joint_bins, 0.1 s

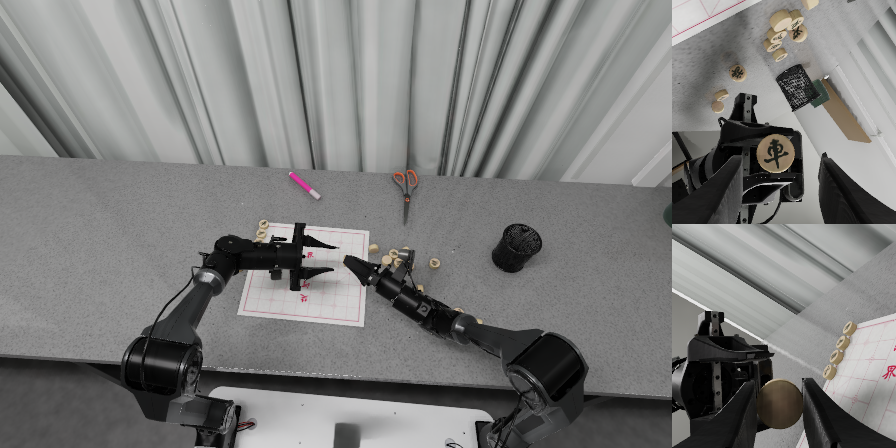R joints 39 96 -41 -24 -57 71, 310 31 139, 51 86 6, 48 -22 -85, 25. L joints -6 85 -56 -78 63 -37, 310 84 148, 21 -91 -37, 84 -2 54, 41. Camera -116 43 905, 56 3 -82, 6 -100 0

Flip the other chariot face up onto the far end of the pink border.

128 128 128 128 128 128 45 128 128 128 128 128 128 105
